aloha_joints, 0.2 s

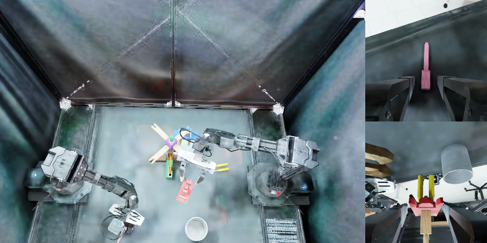R joints -16 -1 13 43 76 87, -39 -76 231, -63 26 -73, -39 -92 0, 43. L joints -14 17 36 -48 55 133, -205 200 13, -58 25 -77, 39 92 0, 31. Camera -253 -18 1228, 43 -3 -90, 1 -100 3
[-0.245, 0.297, 0.620, -0.841, 0.965, 2.313, 0.50, -0.285, -0.019, 0.224, 0.750, 1.323, 1.524, 0.71]

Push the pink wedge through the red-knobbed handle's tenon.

[-0.250, 0.297, 0.624, -0.841, 0.961, 2.318, 0.51, -0.285, -0.019, 0.224, 0.750, 1.323, 1.524, 0.00]
